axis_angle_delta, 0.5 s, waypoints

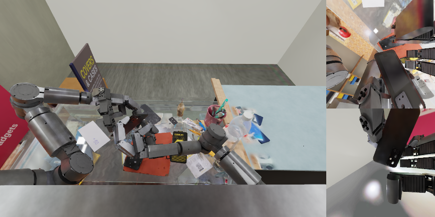R 329 91 228, 88 39 27, 44 -47 -77, 65, tips -58 -55 143, -80 -134 144, -50 -143 139, -6 -90 64. L 340 149 193, -88 -25 -41, 48 -48 -73, 88, tips -59 64 140, -77 161 130, -56 189 129, -11 105 32. Base. Head 0 50. Camera 58 -1 632, 64 0 -77, 0 -100 0

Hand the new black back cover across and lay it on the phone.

right gripper: 5.8; thumb: 0.0 0.0 0.0; middle: 0.0 0.0 0.0; ring: 0.0 0.0 0.0
left position: 0.5 0.0 0.5; rotation: -0.75 -0.05 -0.66 0.4; gripper: 9.2; ring: 0.0 0.0 0.0
base: 0.0 0.0 0.0
head: 0.0 -0.2
